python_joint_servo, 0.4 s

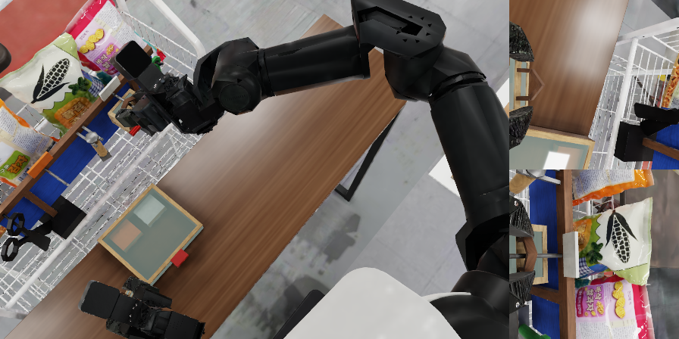R joints 91 -139 -80 -86 -116 19 -40, 676 -158 211, 72 9 -69, 11 -99 -1, 37. L joints -55 43 -93 -120 105 -18 86, 440 133 98, 56 18 -81, 32 -95 1, 50. Camera 169 43 1054, 24 -29 -93, -76 -65 0
right.servo_j([1.596, -2.434, -1.401, -1.493, -2.016, 0.340, -0.707])
right.gripper.move(0.037)
left.servo_j([-0.967, 0.751, -1.618, -2.089, 1.839, -0.319, 1.501])
left.gripper.move(0.050)

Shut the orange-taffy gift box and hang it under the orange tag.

right.servo_j([1.601, -2.439, -1.398, -1.485, -2.015, 0.338, -0.703])
right.gripper.move(0.000)
left.servo_j([-0.860, 0.671, -1.757, -1.997, 1.514, -0.460, 1.536])
